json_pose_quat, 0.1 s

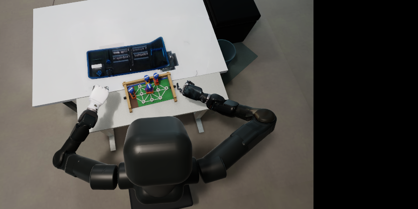R 454 -180 185, 75 26 -61, -12 96 25, 53, tips -34 80 169, -36 151 179, -33 94 115, -52 95 113, -70 99 108. L 448 276 173, 60 10 -79, 67 -61 43, 40, tips 3 87 165, 5 147 178, 14 99 112, 32 102 111, 50 107 111. Camera 25 -5 1151, 31 -2 -95, -8 -100 -1
{"right": {"position": [0.454, -0.180, 0.185], "rotation": [0.418, -0.001, 0.897, 0.142], "gripper": 0.053, "thumb": [-0.034, 0.080, 0.169], "index": [-0.036, 0.151, 0.179], "middle": [-0.033, 0.094, 0.115], "ring": [-0.052, 0.095, 0.113], "little": [-0.070, 0.099, 0.108]}, "left": {"position": [0.448, 0.276, 0.173], "rotation": [0.097, 0.844, 0.430, 0.306], "gripper": 0.040, "thumb": [0.003, 0.087, 0.165], "index": [0.005, 0.147, 0.178], "middle": [0.014, 0.099, 0.112], "ring": [0.032, 0.102, 0.111], "little": [0.050, 0.107, 0.111]}}

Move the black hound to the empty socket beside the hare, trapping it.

{"right": {"position": [0.448, -0.256, 0.178], "rotation": [0.468, 0.033, 0.872, 0.140], "gripper": 0.059, "thumb": [-0.034, 0.081, 0.169], "index": [-0.036, 0.151, 0.180]}, "left": {"position": [0.455, 0.262, 0.177], "rotation": [0.147, 0.841, 0.472, 0.221], "gripper": 0.052, "thumb": [0.003, 0.086, 0.165], "index": [0.005, 0.149, 0.178]}}
